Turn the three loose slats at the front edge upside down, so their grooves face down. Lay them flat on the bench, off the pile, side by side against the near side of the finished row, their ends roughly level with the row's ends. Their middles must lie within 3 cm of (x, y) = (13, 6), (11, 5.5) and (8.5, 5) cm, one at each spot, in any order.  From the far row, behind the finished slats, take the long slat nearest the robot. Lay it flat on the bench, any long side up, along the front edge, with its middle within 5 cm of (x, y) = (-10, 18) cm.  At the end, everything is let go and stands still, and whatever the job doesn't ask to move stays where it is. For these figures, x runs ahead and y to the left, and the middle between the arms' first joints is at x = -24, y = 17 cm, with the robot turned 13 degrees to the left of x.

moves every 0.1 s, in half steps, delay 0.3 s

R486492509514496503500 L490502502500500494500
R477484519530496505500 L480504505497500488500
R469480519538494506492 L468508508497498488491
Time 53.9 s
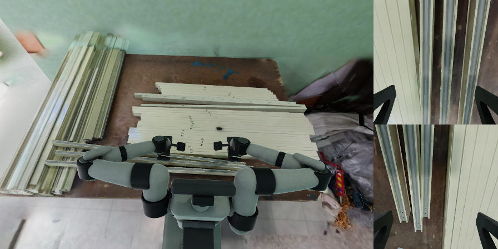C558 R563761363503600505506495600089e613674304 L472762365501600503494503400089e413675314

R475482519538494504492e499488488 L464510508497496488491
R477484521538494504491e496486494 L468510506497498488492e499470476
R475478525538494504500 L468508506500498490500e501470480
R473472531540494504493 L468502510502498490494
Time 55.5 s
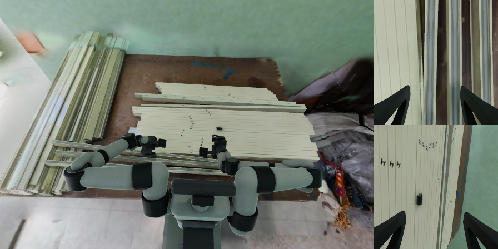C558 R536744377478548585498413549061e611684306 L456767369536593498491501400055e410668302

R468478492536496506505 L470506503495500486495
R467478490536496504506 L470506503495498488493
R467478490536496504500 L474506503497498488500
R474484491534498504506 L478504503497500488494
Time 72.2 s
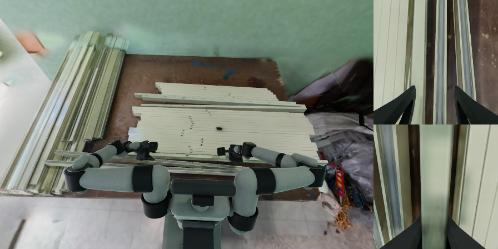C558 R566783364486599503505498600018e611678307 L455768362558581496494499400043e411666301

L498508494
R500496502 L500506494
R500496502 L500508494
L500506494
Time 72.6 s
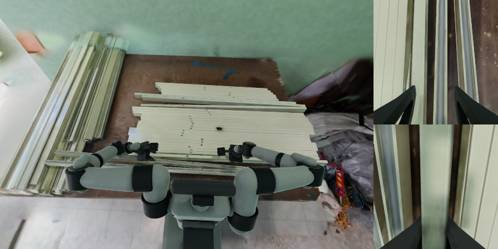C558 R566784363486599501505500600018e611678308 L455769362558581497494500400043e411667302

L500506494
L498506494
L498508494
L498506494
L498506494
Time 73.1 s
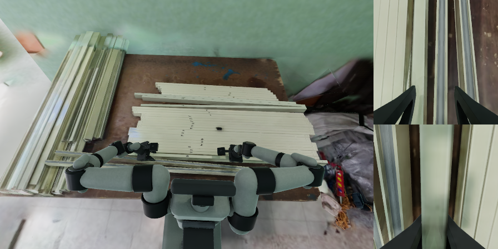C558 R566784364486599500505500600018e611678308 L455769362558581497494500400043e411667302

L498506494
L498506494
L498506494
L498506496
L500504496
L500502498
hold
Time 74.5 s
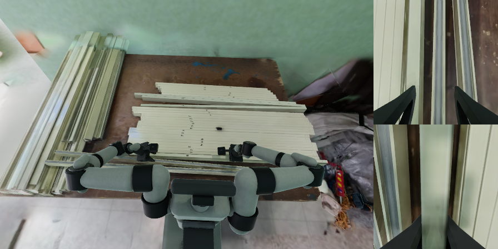C558 R567784364486599500505500600018e611678308 L455770362558582496494500400043e411667302

R498524502
R496520502
R496520502
R496514500502496500514
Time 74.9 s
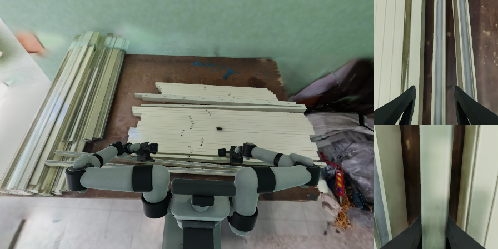C558 R569791364485599499506502600018e611682309 L455770362558582496494500400043e411667302

R498508502502496500508
R498504502502498500507
R502506498
R502506496
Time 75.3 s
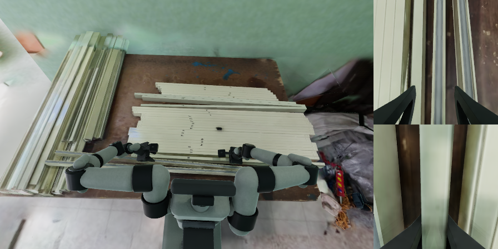C558 R568793364485599499505502600022e610684310 L455770362558582496494500400043e411667302

R502506496
R498478496504500498500
R494448498508498498500
R490440502510498500500
R496446506516502497505
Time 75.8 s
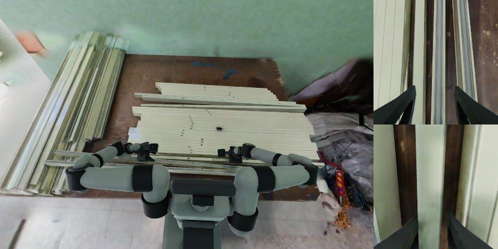C558 R567792365485599500504501600026e611683310 L455770362558582496494500400043e411667302

R486446505522500499505
R466446506530496501509
R466450510536498498506
R464456510538498498509
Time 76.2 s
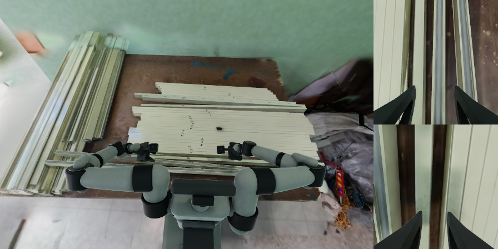C558 R564780368484598510502490600028e611677307 L455770362558582496494500400043e411667302

R462454510538498500507
R465454512538498498510
R465454512540496498507
R461454512538496498509
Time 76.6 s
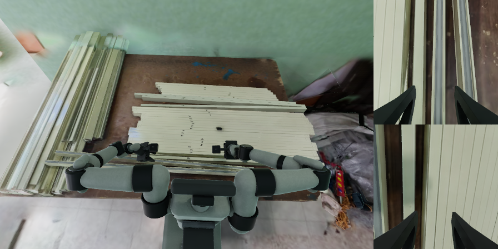C558 R556769371483593534500466594038e612673303 L455770362558582496494500400043e411667302

R460456510536496500506
R458458510538496500509e491506518
R454456510538496500506e489512525
R452456510538496500509 L500530496500500500489
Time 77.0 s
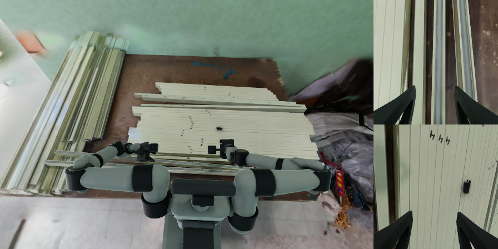C558 R549758375483580558499441581048e612673302 L455770362558582496494500400043e411667302

R456454510540496502506 L500560492500500500489
R468480498522496503500 L499552488498502500494
R471490489520496503505 L504540492
R468480492530496503505 L502538502
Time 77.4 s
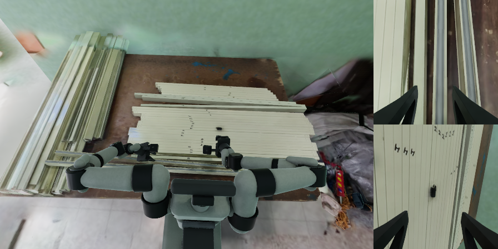C558 R543749378482563575498423564057e611675306 L455771362558582497494501400039e411668303

R457480486536494504506e508588494 L500530500500498500469
R457484482534494506500 L504510500500500498469
R461488480532494508506 L510482502500500500483
R461484482534494508505 L518464501500500500484
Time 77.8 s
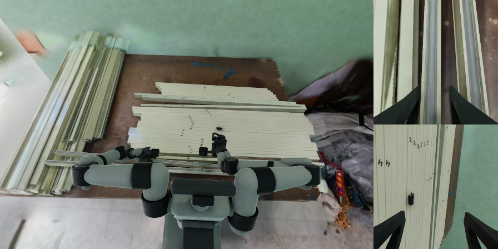C558 R536742379478542588497409542064e610683308 L455782360557582496493500400025e411674307

R463480484536496506507 L532446504500500498484
R465486484530496507505 L528444507502498498484
R477496487520498505500 L520456507
R477494489520498505500 L508476504
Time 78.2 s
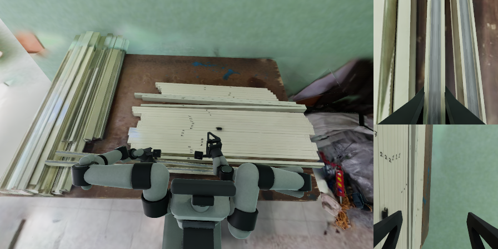C558 R528736378472516595499401516070e610700306 L458781359557582495492499400017e411673306

R475490489524496505500 L498488504
R475490487522496505500 L498492502
R479496487516498503507 L498492504
R483496489514498503507 L500490504
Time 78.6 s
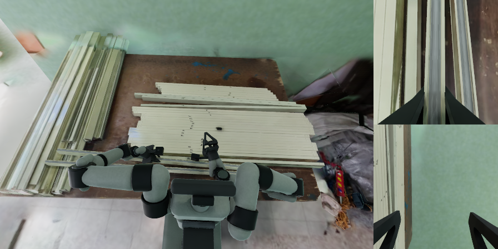C558 R523733377471498596501400498073e608712303 L462775359558582496493500400017e411670304

R486494491512498503505e489538477 L500492504
R487498489510498504500 L500492504
R487502489506498504500 L500492504
R488498493508498502500 L500490504
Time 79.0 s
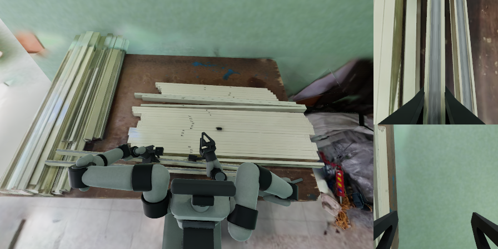C558 R520730376469485594503401485079e606719301 L461775359557582496493500400017e411670304

R488494493512498501500e487534475 L500490504
R492500492508500502500e491530474 L500492504
R496510490 L500494504
R498508490 L500494502
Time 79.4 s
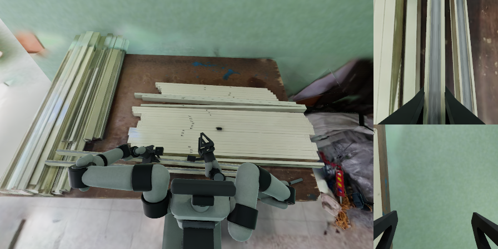C558 R518729376468480593504402480079e604723299 L462775359558582496493500400017e411670304

R498504494 L500494502
R498502494 L500494502
R500502494 L500494502
R498502494 L500494502
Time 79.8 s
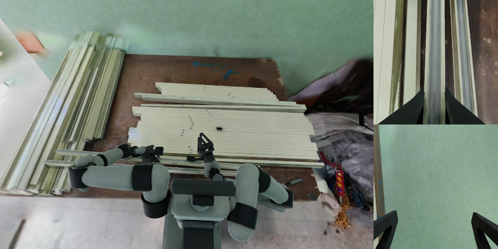C558 R517728375468475591505403476079e603726296 L461775359557582496493500400017e411669304

R498504494 L500494504
R498504494 L500494504
R498502494 L500496504
R498502494 L500498502
R498502494 L502498502
R498504494 L500498502
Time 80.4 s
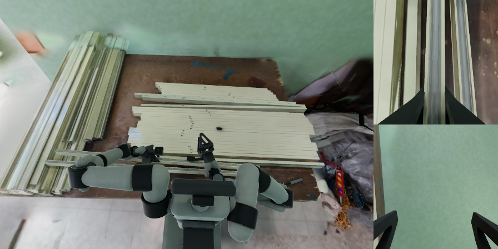C558 R517728375468476591505403476079e603726296 L461774359558582496493500400017e411669304

R498504494 L500498504
R500502494 L500498504
R500502496
R500504496
R500504496
R500504496
R500504496
R500504496
R500502496
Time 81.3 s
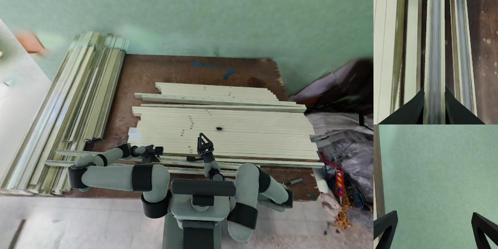C558 R517728375467475591505403476079e603726296 L461774359558582496493500400017e411669304

R500502496
R500502496
R500502496
R500502496 L527490511494498500490
R500502496 L551482524488496499490
R500502496 L574474533490498496490
L582474532490500494490
L575478528486498497490
L563482529486496497490
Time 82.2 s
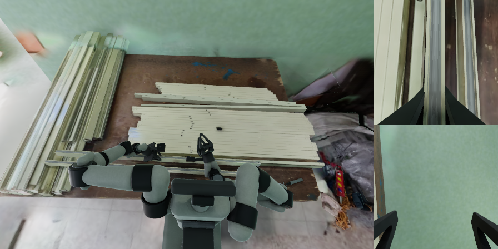C558 R517729375467476591505403476079e603727296 L466772363557582494497494400017e412670306

L564480531484496497490
L564482533482496497490
L562484537482496497490
L560482539480496497490
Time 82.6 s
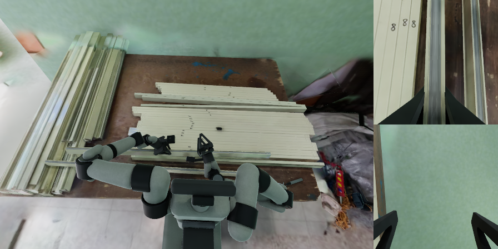C558 R517729375467476591505403476079e603727296 L479768369560579488500485401017e415672314

L562480537476496497490
L554482531480498497490
L554476531478496495490
L554470531470494495490
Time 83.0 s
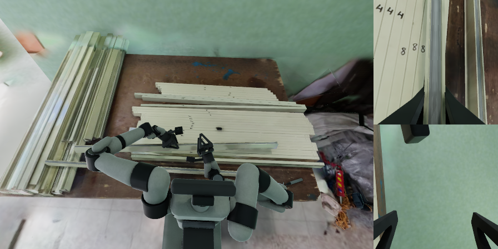C558 R517729375468476591505403476079e603727296 L490764376561576479504471405017e419676323

L543474526480496497490
L541462518478498495490
L537452510466496496490
L533436514466492496490
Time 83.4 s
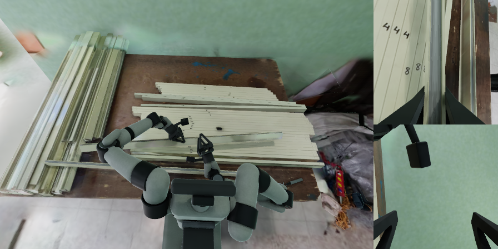C558 R517729375468476591505403476079e603727296 L498760383564571470508456411017e425680331

L532426508468494494490
L526426499466496492490
L522430495464494494490
L518436489464494496490
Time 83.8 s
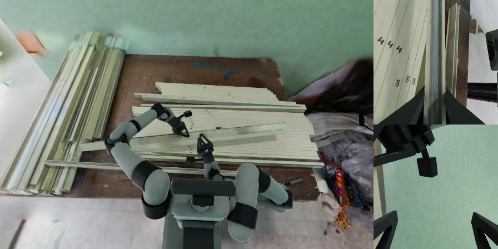C558 R517729375468476591505403476079e603727296 L504749386568561459510437423017e433679338

L519442487468496494490
L521454479468498492490
L521464471466498494490
L516478467470498495490
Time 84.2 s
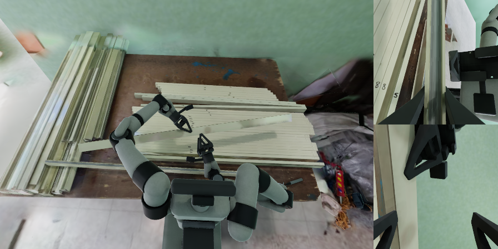C558 R517729375468476591505403476079e603727296 L507736385572547449511420441017e438676341

L512488465474498495490
L509494472480498495490
L509498472482500497490
L507500476484500497490
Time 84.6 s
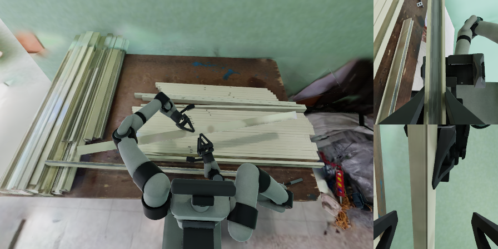C558 R517729375468476591505403476079e603727296 L511730381575533443509409459017e440676342

L503500480486500497490
L505500482488500497490
L503500482488500499490
L503500482490500498490
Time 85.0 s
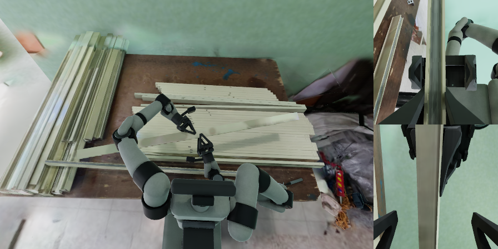C558 R517729375468476591505403476079e603727296 L512729377576527440508406467017e440676342

L501502482490500498490
L501502486492500498490
L498504492
L498504494
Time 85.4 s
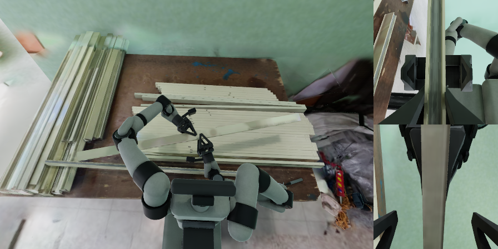C558 R517729375468476591505403476079e603727296 L513728374576522439506404473017e440677342

L498502494
L498502496
L498502494
L498502494
L498502494
L500502496
L500502494
L500502496e496512500
L500502496
hold
L496504498
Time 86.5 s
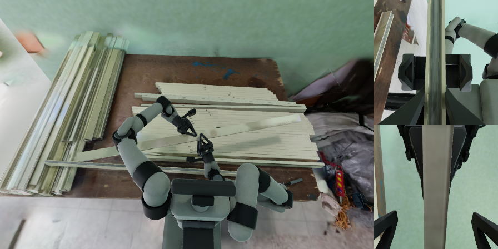C558 R517729375468476591505403476079e603727296 L513728373576520439506403475017e439678342

L496502498
L498502498
L500500500
hold
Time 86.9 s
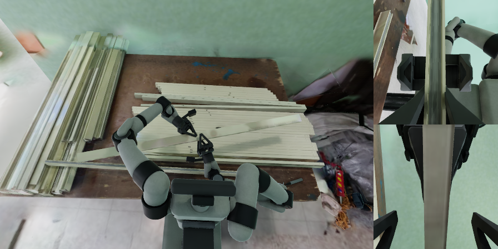C558 R517729375468476591505403476079e603727296 L513728373576520438505403476017e439679342

hold
R500500498500500500460
R500500496500500500460
R500500498500498500460
R500500500500500500460e499506488
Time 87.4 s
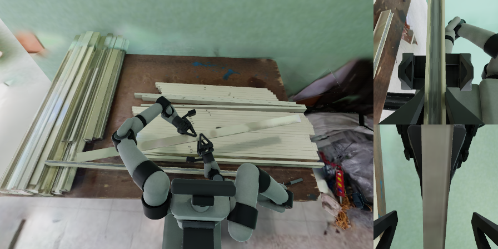C558 R517729375468476591505403476073e603727296 L513729373576520438506403476017e439679342

R500500500498500500471e499508488
R500500498500500502484
R500498500500500502484
R500500502500500500484
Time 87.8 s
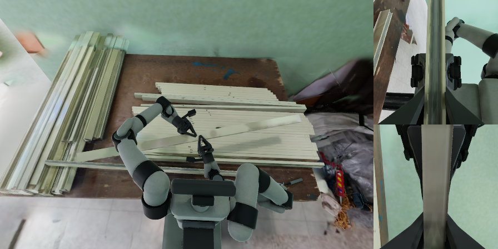C558 R517729374468476592505403476018e603727295 L513728373576519438505403476017e439679342

L500500500500500500525
L500500500500500500525
L500502500500500500522
L500506498
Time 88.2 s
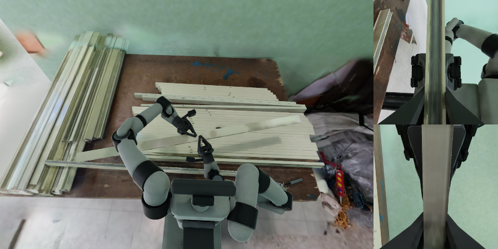C558 R517729374468476592506403477018e603728294 L513728372576519438506403477018e439679342

R500494502 L498506498
R500494502 L498506498
R500494502 L498506498
R500494500 L493500526510500504534
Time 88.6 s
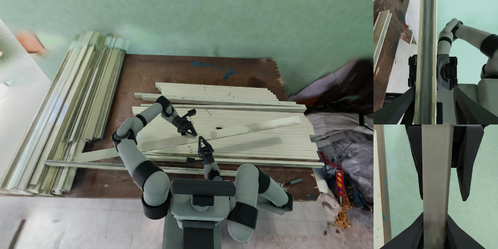C558 R517730374468478592505402479018e603728294 L513728373576519438505403476041e439679342

R500496500 L487494555520500505534
L488490553520500505521
R514510499486502499490 L480480533524504505500
R526522501470504497490e521478479 L463478526530508507500
R534528500462506496490e527468481 L449470528534508508500
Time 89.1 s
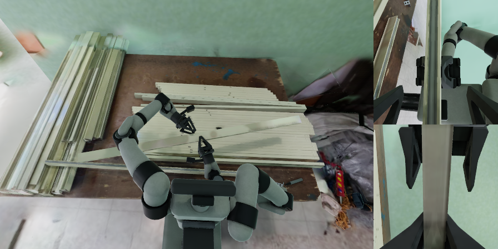C558 R518730374468478592505403478018e603727294 L511726380577525441507405469073e440677343

R538534496462506494490 L443468531534504508500
R538536496460506494490 L445472525536504508500
R536524500464506494490 L445474523536506508500
R540514506470508493490 L439486513534504508500
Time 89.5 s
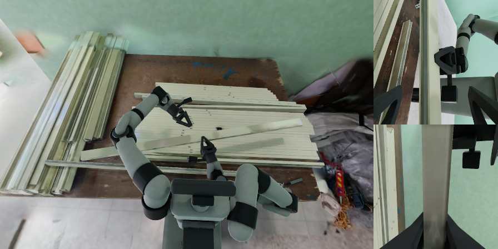C558 R522734374470496595503400497018e607722293 L505721386573538444507414450074e439671341

R538508508472506493490 L434492505534504508500
R538512504470506493490 L427506489532504506500
R538514504470506493490 L425516478530502507500
R524504505484504497490 L445520481518500505500
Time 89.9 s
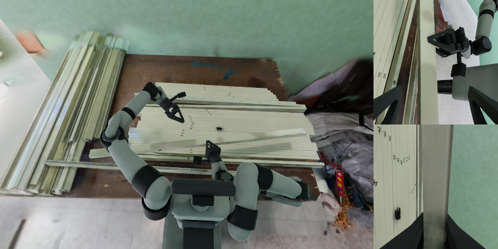C558 R529743373474525593500404526018e611706299 L495715388569552451505428431074e433664334

R522508501484502497490 L451522476514500503500
R524520493476502497490 L450526468518502503500e471482445
R522520493476502497490 L444530465516500503500e471480441
R528520493478504497490 L436528467516498503500
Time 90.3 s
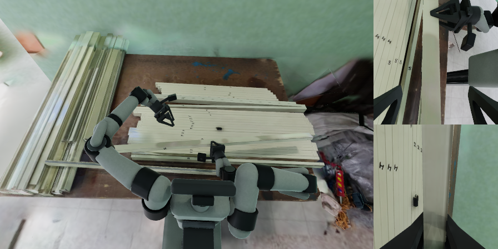C558 R535746373479543588498410543018e613693303 L484715385567562459505442419074e424661324

R529526489474504499490 L442524465520502503500
R529526489474504499490 L444526463520502503500
R529524489476502497490 L438534461518500503500
R529526485474502499490 L436534459518502503500
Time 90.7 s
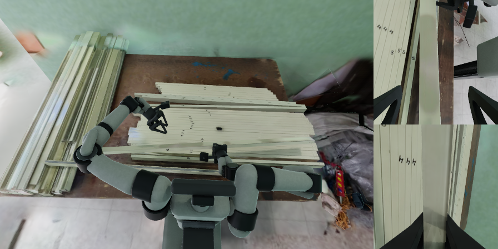C558 R539751371480557579498419558018e613687302 L475720378566567465502452412074e419658313

R531528483474502499490 L436534457518502503500
R535530484474504497490e496458494 L436538459518500503500
R535534482472504497490e492456498 L436540459518500503500
R538528490476504497490 L444538463514500503500
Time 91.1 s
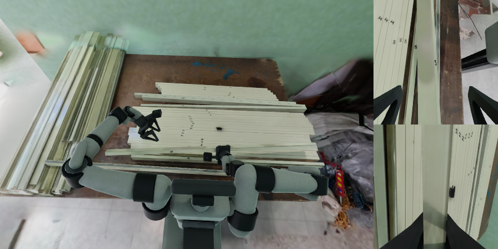C558 R544756368481571568499430572018e614681299 L464724370564571472498465406074e415655301

R528522491478502501490 L446542467512500503500
R531530483472502499490 L446546469514502503500
R535534480474504497490 L449548470512500503500
R541532486476504497490e494476500 L447552474510496504493
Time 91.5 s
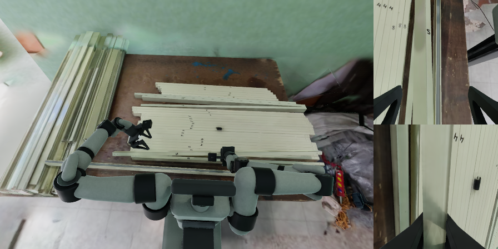C558 R550763365483582555500444583018e614675298 L453730363563575479497476403074e413654291

R537532482472504499490e492478504 L447558480510498504493
R535528486474504497490 L451558478508498504500
R523526489478502501490 L453562480506498504496
R521532483474500501490 L453562482508498504500
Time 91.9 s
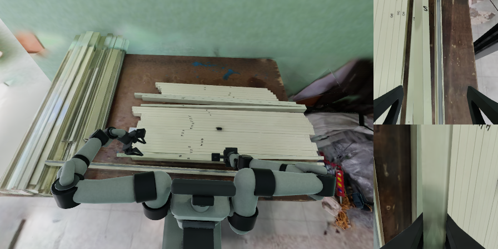C558 R555768362484589543501457590018e613672297 L446736359562577485495485401072e413654287

R527534479474502499490 L455564482506498504500
R525536483476504499490 L459566480504498504495
R519538483476502501490 L461566486506500504495
R515538481476502501490 L467564484506500502500
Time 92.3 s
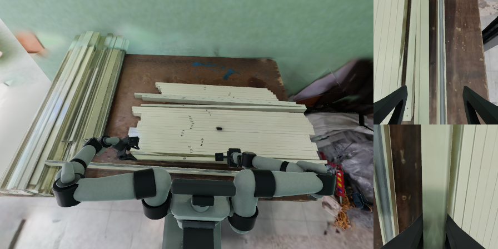C558 R562775359486596525502476597018e613671298 L435748356561579491495492400063e412657289

R509526484484502501490 L481544487
R505522488488502501490 L485536489500500502495
R506520490488500503490 L484532493504500502494
R505522488486500503490 L482536491
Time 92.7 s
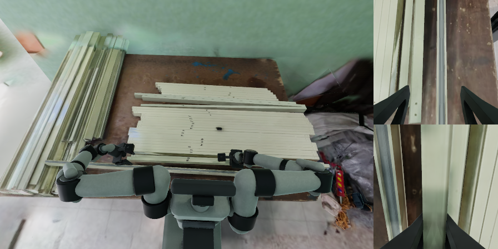C558 R566781357487598512504488599018e613673301 L427759353559580495496496400057e411660293

R507520488488502501490 L486530491
R504516490490502500490 L490526492502500502500
R504514490492502500490 L492522494
R506512490492502500490 L492518494
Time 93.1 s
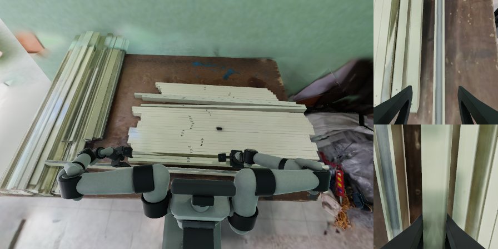C558 R567783356486599507504493600018e612675302 L424763352559581496496498400051e411663295

R505512488492500500490 L494518494
R504512490492500500490 L496516496
R502512492492500500490 L494516496502500500500
R502510492494500500490 L496514496
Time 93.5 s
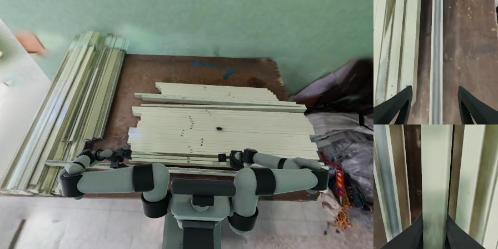C558 R567785356486599504504496600018e612676303 L422767351558581496496498400051e410664296

R504506492 L496512496
R504506492 L500508498
R504506492 L500506500
R504506492 L500506500
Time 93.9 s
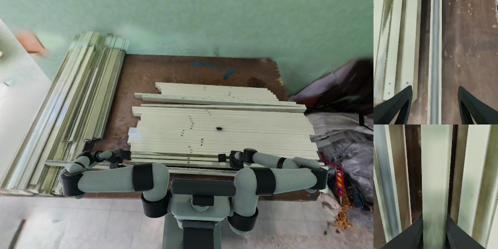C558 R567787356486599502504498600018e612677304 L421769351558581497496499400051e410666297

R504504492 L502506500
R504504492 L502506498
R504504494 L500506498
R504504494 L500506498
R504502494 L502506498
R502502494 L500506498
R504502494 L500506498
R504502494 L500506498
R504502494 L500506498
R502502494 L500506498
R504502494 L502504498
R502502496 L502504498
R502502496
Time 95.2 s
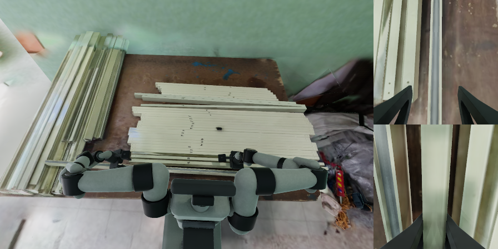C558 R567787355486599502504499600018e612677304 L421769351558581497496499400051e410666297

R502502496
R502502496
R502502496
R502502496
R502502496
R502502496
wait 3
